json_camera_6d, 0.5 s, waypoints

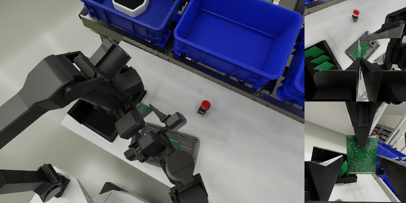R -29 42 557, -52 -76 39, 76 -62 -20, 72. L -50 22 533, 47 30 83, 46 72 -52, 1. Camera 770, 1 -39 -92
{"right": {"position": [-0.029, 0.042, 0.557], "rotation": [-0.392, -0.194, -0.899, 0.760, -0.620, -0.197], "gripper": 0.072}, "left": {"position": [-0.050, 0.022, 0.533], "rotation": [0.757, -0.624, -0.196, 0.459, 0.720, -0.520], "gripper": 0.001}}

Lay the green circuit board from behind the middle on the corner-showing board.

{"right": {"position": [-0.032, 0.037, 0.560], "rotation": [-0.386, -0.197, -0.901, 0.765, -0.614, -0.194], "gripper": 0.051}, "left": {"position": [-0.051, 0.022, 0.534], "rotation": [0.757, -0.624, -0.195, 0.458, 0.719, -0.523], "gripper": 0.000}}
